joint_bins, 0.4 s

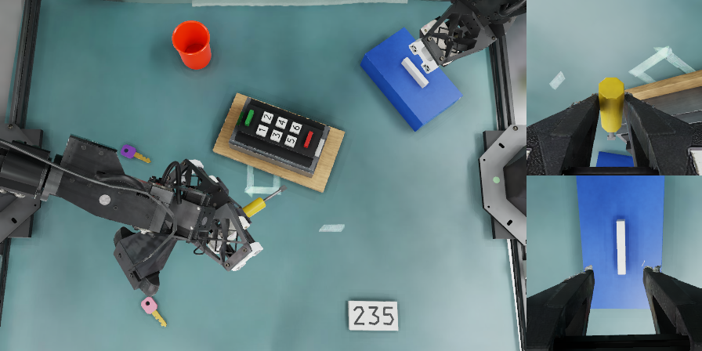R joints -41 -22 42 -1 57 14, 182 -257 140, 16 18 -97, 58 -81 -5, 34. L joints -13 6 20 13 44 121, -66 32 108, 7 -36 -93, 80 58 -16, 15. Camera -149 -7 769, 21 1 -98, 0 -100 -1

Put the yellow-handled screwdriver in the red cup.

128 128 128 128 128 128 134 151 111 131 103 142 111 0
